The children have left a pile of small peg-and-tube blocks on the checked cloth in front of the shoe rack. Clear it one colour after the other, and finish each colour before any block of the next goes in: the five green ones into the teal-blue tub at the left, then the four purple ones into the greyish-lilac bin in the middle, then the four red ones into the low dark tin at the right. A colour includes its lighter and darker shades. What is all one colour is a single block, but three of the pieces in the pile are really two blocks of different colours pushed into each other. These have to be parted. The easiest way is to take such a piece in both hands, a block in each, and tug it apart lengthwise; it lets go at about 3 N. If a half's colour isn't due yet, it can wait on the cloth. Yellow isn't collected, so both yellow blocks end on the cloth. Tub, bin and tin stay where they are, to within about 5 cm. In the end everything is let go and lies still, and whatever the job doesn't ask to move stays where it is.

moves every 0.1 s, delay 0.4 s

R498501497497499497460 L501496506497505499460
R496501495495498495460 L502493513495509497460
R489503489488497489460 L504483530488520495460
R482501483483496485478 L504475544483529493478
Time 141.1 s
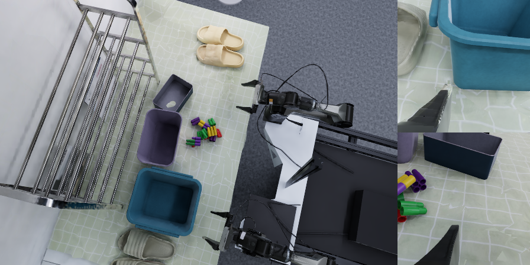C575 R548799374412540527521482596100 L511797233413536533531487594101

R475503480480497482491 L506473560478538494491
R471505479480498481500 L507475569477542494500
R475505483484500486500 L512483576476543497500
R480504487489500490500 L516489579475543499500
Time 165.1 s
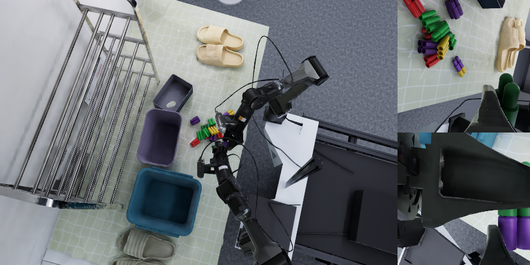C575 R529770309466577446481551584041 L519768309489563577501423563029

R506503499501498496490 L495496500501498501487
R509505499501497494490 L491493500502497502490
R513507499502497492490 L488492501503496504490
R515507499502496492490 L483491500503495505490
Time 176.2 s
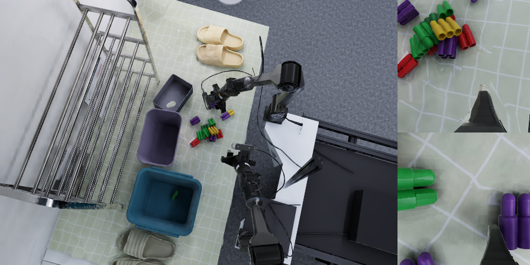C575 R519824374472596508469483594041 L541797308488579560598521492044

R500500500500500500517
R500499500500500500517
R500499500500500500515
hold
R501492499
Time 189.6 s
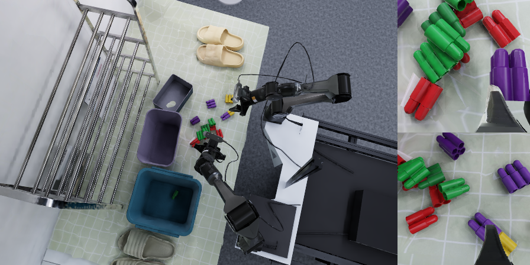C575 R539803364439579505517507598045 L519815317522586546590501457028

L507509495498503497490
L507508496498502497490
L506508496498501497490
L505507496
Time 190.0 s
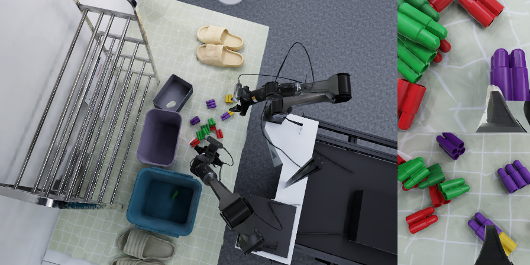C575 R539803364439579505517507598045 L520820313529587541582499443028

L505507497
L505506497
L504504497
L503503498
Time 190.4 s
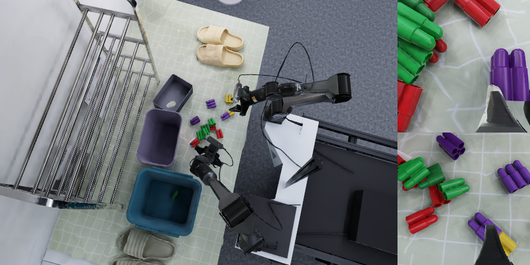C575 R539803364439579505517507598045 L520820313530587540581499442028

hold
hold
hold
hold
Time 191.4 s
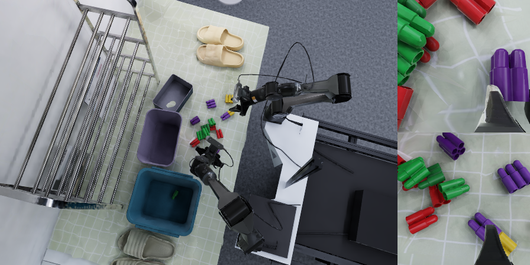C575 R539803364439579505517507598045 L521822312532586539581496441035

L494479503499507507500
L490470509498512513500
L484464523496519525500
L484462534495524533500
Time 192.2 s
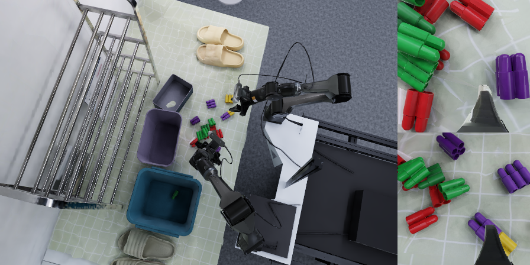C575 R539803364439579505517507598045 L518814315524592531570505429043

L492482515501503513500
L494489508501501507500
L496493504501499503500
L497493505
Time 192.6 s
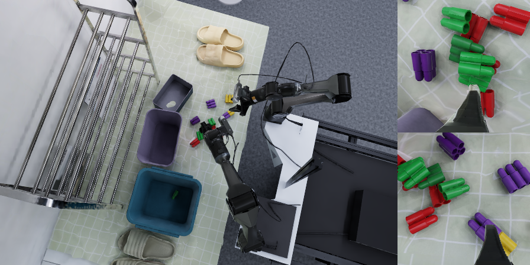C575 R539803364439579505517507598045 L514803328493597525546525415059

L498493505502499502500
L498493505502499502500
L499494504
L499495503
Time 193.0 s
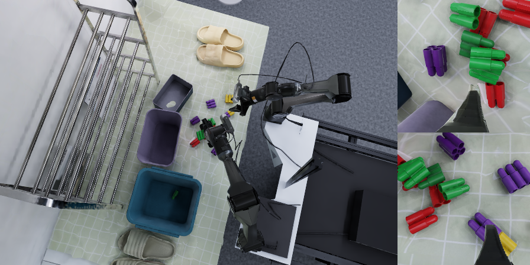C575 R539803364439579505517507598045 L513803329490597524544526414059

L500497502
hold
hold
hold
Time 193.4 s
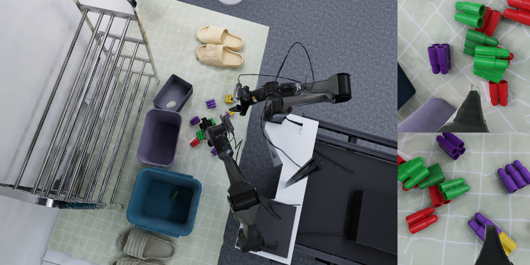C575 R539803364439579505517507598045 L513801330488596524544527414059

hold
L503498498502496499486
L507496496504492498486
L516492491510482496492
L523488487515475494500
R493497495501495498513 L531486480520468489500
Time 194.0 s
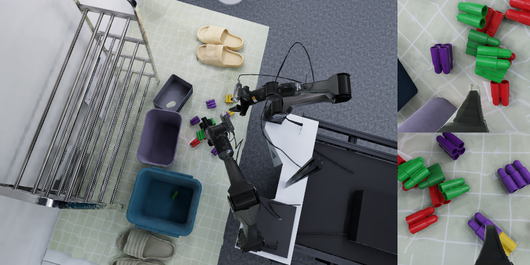C575 R539803364439579505517507598045 L513801330488596525544528415056

R487494489502490496513 L535486475523464486500
R471492473505477491507 L537489469524463482500
R460492459507467487500 L538492466525463479500
R454497446508461486500 L534496466523467478500
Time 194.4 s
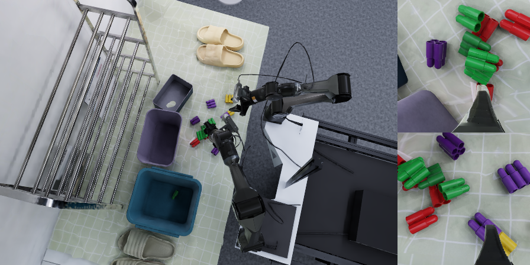C575 R539803364438579505516507598048 L518798327486594531561533428046

R454502440508459486500 L531499467521471478500
R466508449506468489500 L523500475517479483500
R478510461504476491500 L517501482513485487500
R491508479502487495500 L509500491508492493500
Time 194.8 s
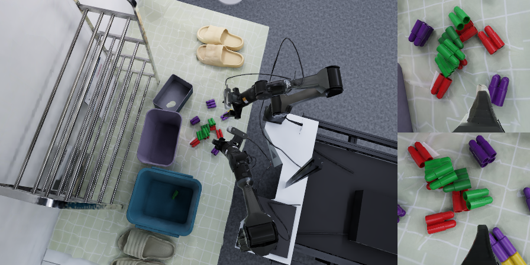C575 R529799356446584495491500600058 L531795316486587548589532468046

R498506490501494496500 L504499497504496496500
R501505496500498498500
R501504498
R501504498
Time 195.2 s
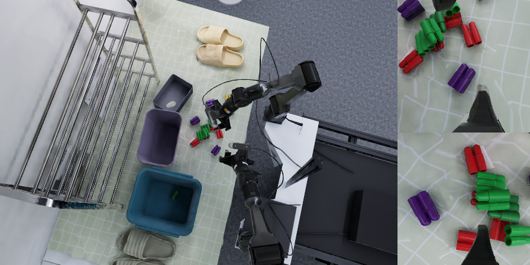C575 R517800341459590484457497590058 L539795307488580559598518496046

R501504498
R501504499
R501502499
hold
hold
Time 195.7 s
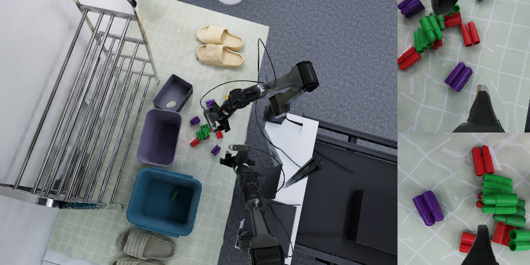C575 R516801339461591483454497589058 L539795307488579560599517498046

hold
hold
R496506499502501499500
R490512498504502498500
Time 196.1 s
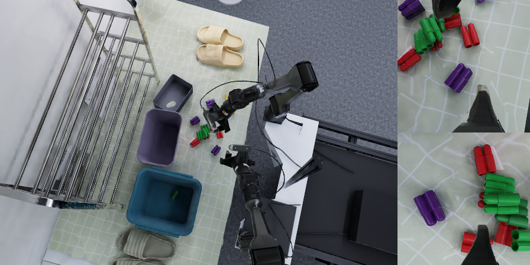C575 R516801339462591483454497589058 L539795307488579560599516498046

R484524494506502496500
R477532492507502497500
R480537493506502498500
R484537495504501499500
R488526496
R492517497
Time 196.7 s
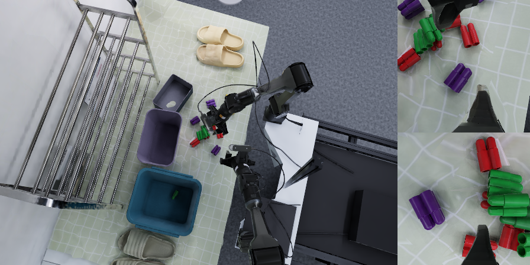C575 R515808337467594487454496589058 L539795307488579560599516498046

R496508499
R498504500
R499502501500500501460
R500501501500500501460
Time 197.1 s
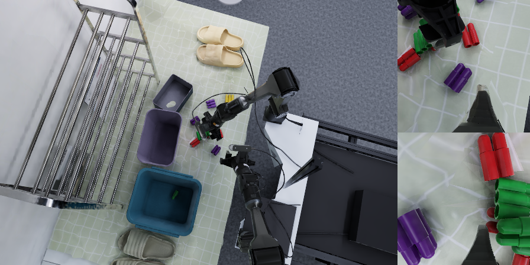C575 R510819335470595492455494589058 L539795307488579560599516498046

R500501501500500501460
R501501501500500500460
R500494501500500500460
R500487501500500500460
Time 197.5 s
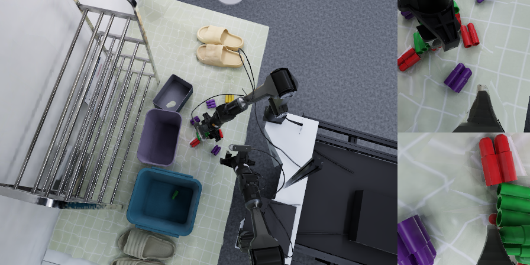C575 R509820335469595491455494589043 L539795307488579560599516498046

R501470501
R500454501
R500452501
R501458501
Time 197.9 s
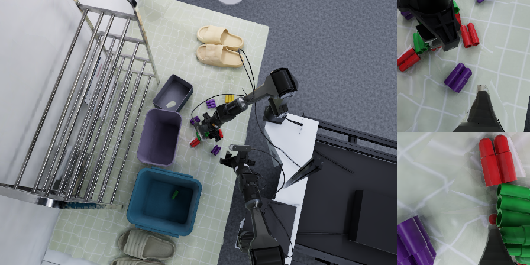C575 R509820335469595491455494589042 L539795307488579560599516498046

R502474502
R501484502
R499491501
R498492501
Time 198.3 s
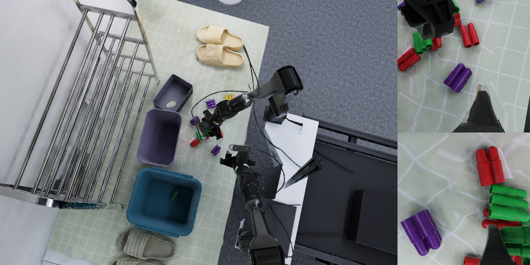C575 R510809335469595491455494589042 L539795307488579560599516498046

R497492501
R497492501
R498493501
R499495501
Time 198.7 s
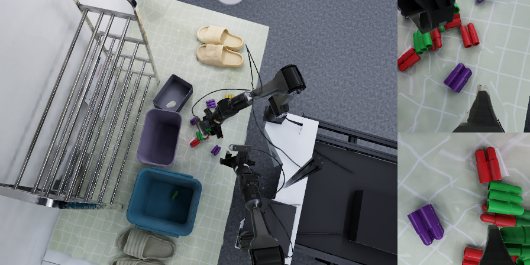C575 R511806335470595491455494589042 L539795307488579560599516498046

R500498500
R500499500
hold
hold
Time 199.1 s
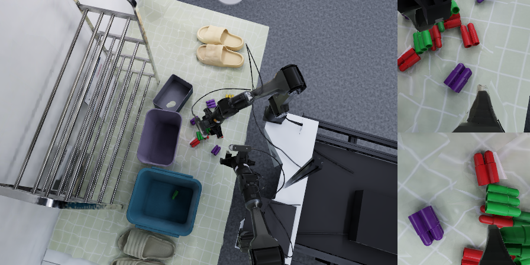C575 R510804335469595491455494589042 L539795307488579560599516498046

R496506492 L497496491501504505500
R493511484 L494492483502507509500
R487525464499498500490 L490488465503514518500
R483537447498496501490 L487484453505519526500
R486543439497495502490 L488488456504518526500
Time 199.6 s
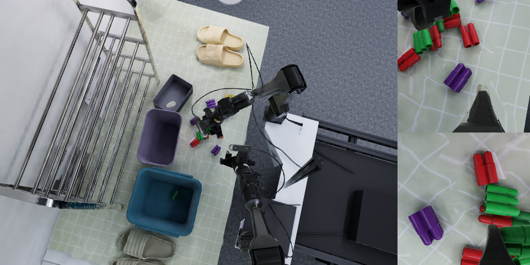C575 R510804335469595491455493589042 L539795307488579561599516498046

R490544438497496502490 L491492465503515523500
R495536449497497502490 L494496482501509514500
R497529458497497501490 L497498492500505507500
R499518473498498501490 L498499499500502503500
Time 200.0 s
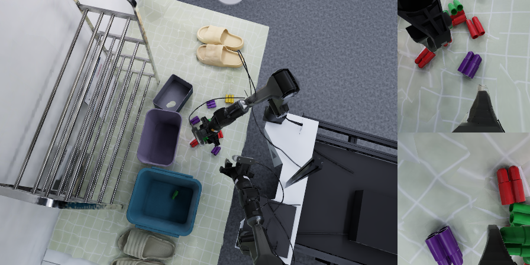C575 R507812324470595490453494588042 L537791295484573566593534485046

R499512482
R499507490
R499505494
R499504496
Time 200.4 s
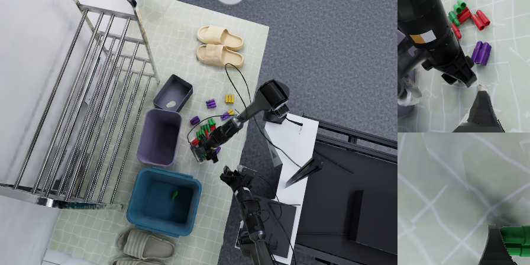C575 R506823308469594487450496586042 L535789288481569569584548475046

R500504496
R500504496
R500504496
R500503497
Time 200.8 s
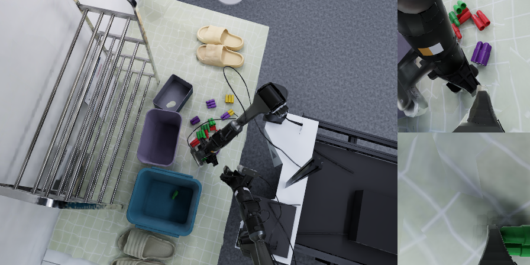C575 R506824306469594487450496586042 L535789288480569569584548475046

R500502499
hold
hold
hold
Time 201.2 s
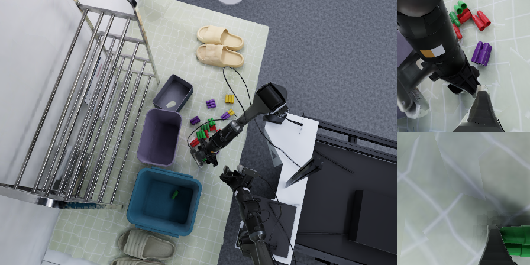C575 R506825306469594486450496586042 L535789288480569569584548476046

hold
R501500500500500500517
R500500501500500500517
R501500501500500499515
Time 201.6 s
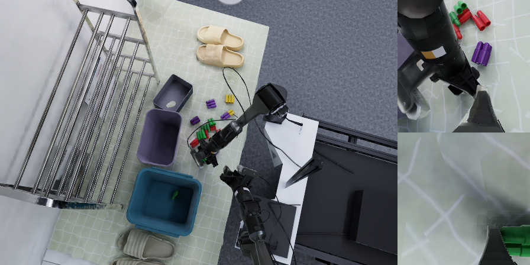C575 R505825305469594486449496586042 L535789288480569569584548476046

R501500501
R502493502
R502486504500501500500
R505472520499505501500
R506459534497509502500
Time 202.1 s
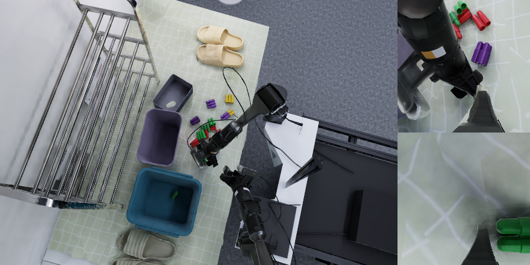C575 R505825305468594486449496586058 L535789288480569569584548476046

R512457557495516503500 L495501504497496496500
R518460575494520504500 L490502509494491493500
R529467584493524505500 L477506519487480484500
R536472586493525506500 L468510527482471476500
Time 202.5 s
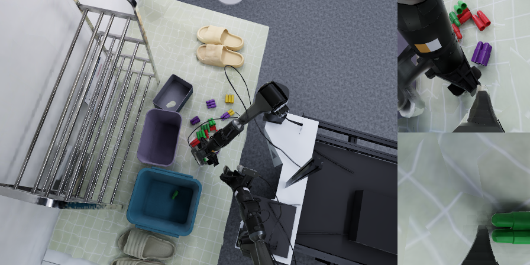C575 R506820307467593486450496587058 L535789288480569569584548476046

R545481581493527508487 L460518529477462472500
R551487577493528510487 L458525528475458469500
R554497567493528511493 L460532522475456471500
R554504558494528512500 L463536516475457473500
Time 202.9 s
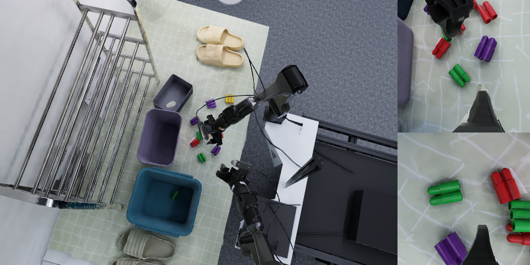C575 R511806331458590488471499596058 L530791292479577560591538483046

R543508540495522510500 L474530509480466480500
R531508526496516508500 L483522504485475485500
R516504513497509505500 L493510501492487492500
R506501506499504503500 L499502500496494496500
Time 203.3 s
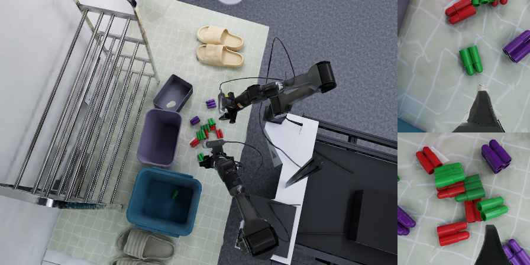C575 R528802355445584497501504600045 L515799302485595528597509523046

R501500502 L502498500499498498500
L502497500
L502497500
R501501501 L502497500
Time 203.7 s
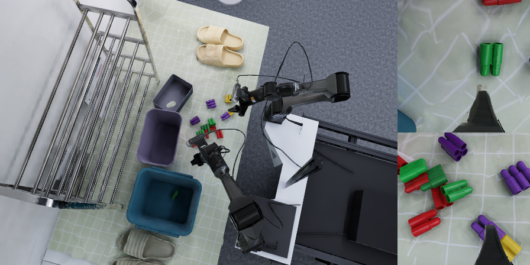C575 R538803364439579504517509598045 L509807304493599509588502547046

L502498500
L502499500
hold
hold
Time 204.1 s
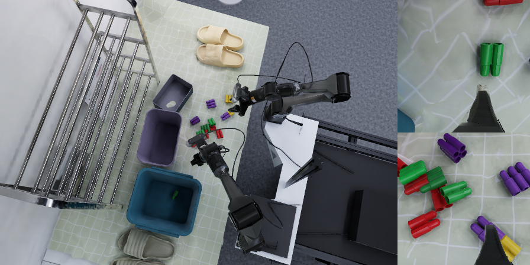C575 R538803364438578504518509598045 L509807304494599509588501548046

hold
L499509501
L497518501500502500500
L495534502
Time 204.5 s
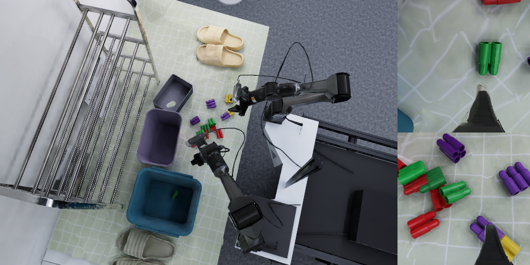C575 R538803364438578504518509598045 L509807304494599509587501549046

L494547502500501500500
L495549502
L496545502
L497532502
L498522502
L499512500
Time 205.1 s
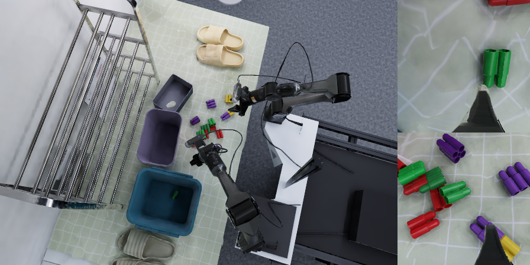C575 R538803364438578504518509598045 L508816305495600509587500548046

L500507499
L500505498500500500460
L500505498500500500460
L501505498500500500469
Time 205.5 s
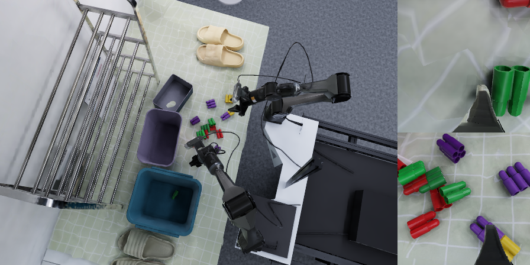C575 R538803364438578504518509598045 L507826306495599509587500549046

L501504498500501500474
L500496498499500499474
L500488499499499499474
L500469498
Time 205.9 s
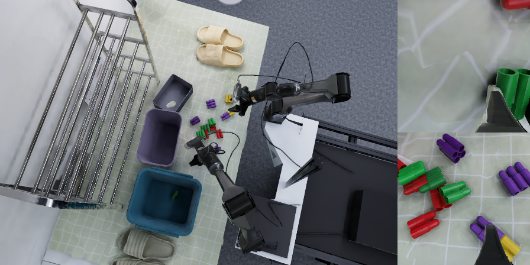C575 R538803364438578504518509598045 L507826306495599509587500549027

L500450499
L500444500
L500449500
L501467500
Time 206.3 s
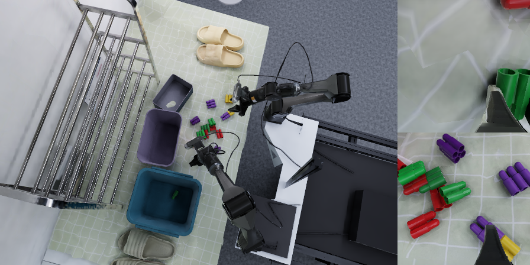C575 R538803364438578504518509598045 L507826305495599509587500549027

L501481500
L500488501
L500489502
L500489502
